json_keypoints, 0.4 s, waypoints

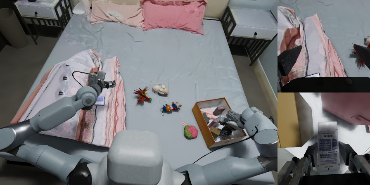R 380 -556 18, 7 12 -99, 88 -48 0, 45. L 551 226 286, 82 -8 -57, -11 -99 -1, 101. Camera -95 -9 1115, 56 3 -83, 8 -100 2
{"right": {"points": [372.2, -570.0, 136.6, 352.0, -540.2, 17.7, 408.6, -571.5, 17.8]}, "left": {"points": [452.3, 236.6, 353.9, 544.2, 166.1, 285.5, 557.4, 286.8, 286.5]}}

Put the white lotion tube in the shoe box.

{"right": {"points": [372.8, -570.4, 135.0, 371.3, -550.7, 16.1, 391.2, -561.7, 16.2]}}
